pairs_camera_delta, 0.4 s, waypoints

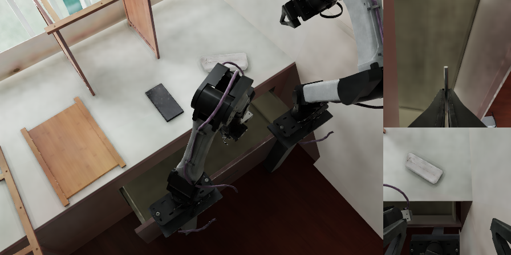R 297 -325 926, -25 4 97, 81 -53 23, 90. L 133 27 1184, 1 41 91, 73 62 -29, 3. Camera 1013, 0 -43 -90

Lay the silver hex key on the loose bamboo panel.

R: position x=+0 y=+0 z=+0 | L: position x=-58 y=-34 z=-132 rotation rx=-2.0 ry=-8.0 rz=-16.2 grip=-3
